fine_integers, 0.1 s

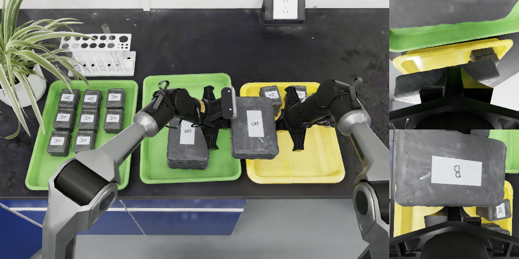R 406 -205 125, 18 32 -93, 98 6 21, 0. L 408 -63 134, 21 -59 -78, 97 6 22, 0. Camera -25 6 896, 48 1 -88, 2 -100 -1
40553,-20492,12490,-20247,-22168,-5602,0,40802,-6342,13375,17768,17571,-3788,0

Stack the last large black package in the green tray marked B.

41236,-16129,12923,-20410,-22169,-6100,0,40576,-3148,12685,17869,17698,-4486,0
